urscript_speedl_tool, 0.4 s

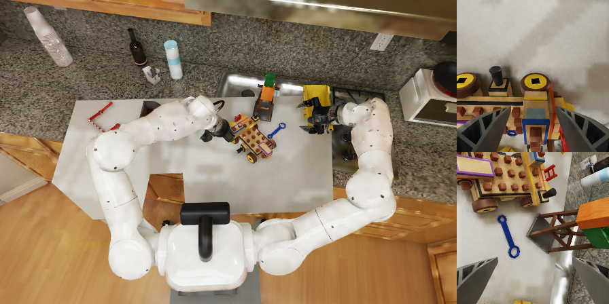R 328 880 658, -53 71 45, -26 -65 71, 82. L 25 958 621, 37 88 29, -62 0 79, 49. Camera 1085, 2 88 48, 100 -2 0

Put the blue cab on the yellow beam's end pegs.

speedl(in_tool([0.002, 0.002, 0.000, 0.00, 0.00, -0.01]), a=5) # right
rq_move(12) # right
speedl(in_tool([-0.010, 0.009, 0.021, 0.00, -0.02, -0.02]), a=5) # left
rq_move(112) # left
